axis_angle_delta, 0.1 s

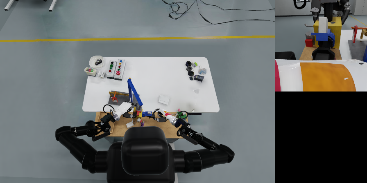R 311 -100 158, -5 98 -22, 100 4 -4, 24, tips -70 112 181, -80 167 200, -69 120 144, -87 119 134, -108 124 126. L 327 31 199, -19 -87 -46, 98 -20 -3, 64, tips -1 128 174, 1 212 182, 17 144 132, 32 153 122, 53 161 116. Camera -15 8 1237, 44 1 -90, 1 -100 -1

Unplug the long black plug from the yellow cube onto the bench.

right position: -0.2 -0.6 -0.1; rotation: 0.36 0.91 0.21 0.1; gripper: 0.8
left position: 0.0 0.0 0.0; rotation: 0.69 0.70 -0.16 0.1; gripper: 4.9; thumb: 0.0 -0.1 0.0; index: 0.0 0.0 0.0
